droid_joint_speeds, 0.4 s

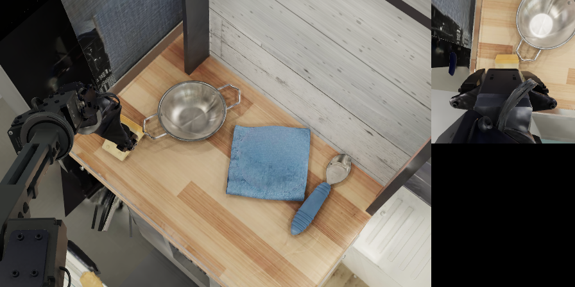R joints 43 6 37 -14 33 46, 233 185 49, 28 7 -96, 12 -99 -3, 54. Camera 96 -122 764, 28 25 -93, 66 -75 0

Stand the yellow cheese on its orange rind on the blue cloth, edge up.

[-0.01, 0.12, 0.05, -0.07, -0.22, 0.08, 0.09]
